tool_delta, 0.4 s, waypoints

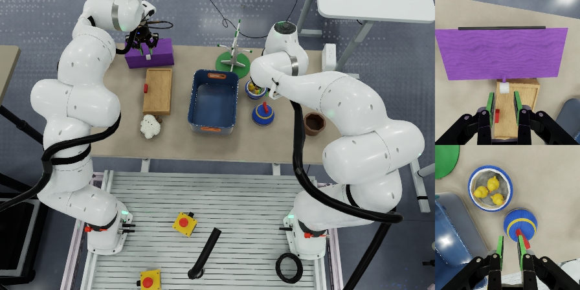R 209 1012 664, -1 100 0, 92 1 -39, 27. L -296 1017 872, 0 100 0, 99 0 11, 36. Camera 1149, 2 92 39, 100 -2 0

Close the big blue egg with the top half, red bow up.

R471525500498500446501 L500500500500500500499
